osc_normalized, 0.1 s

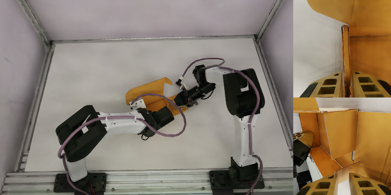R 312 -89 32, -31 79 -52, 21 -48 -85, 11. L 258 71 35, 58 23 -78, 37 -93 1, 6. Camera -141 21 943, 49 2 -87, -1 -100 -3

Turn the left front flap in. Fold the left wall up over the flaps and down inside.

[0.008, -0.017, -0.001, 0.000, 0.000, 0.000, 0.97, 0.000, 0.000, 0.000, 0.000, 0.000, 0.000, 0.91]
